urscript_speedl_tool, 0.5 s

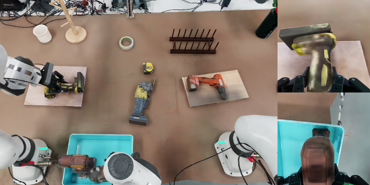R -118 897 33, -19 98 -2, 10 0 -100, 57. L -442 1028 513, 63 77 -1, -3 1 -100, 47. Camera 1072, -1 91 42, 100 1 0

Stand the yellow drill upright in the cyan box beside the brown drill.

speedl(in_tool([0.001, 0.000, 0.000, -0.01, 0.00, 0.00]), a=5) # right
rq_move(208) # right
speedl(in_tool([0.001, 0.000, -0.001, 0.00, -0.01, -0.01]), a=5) # left
rq_move(235) # left
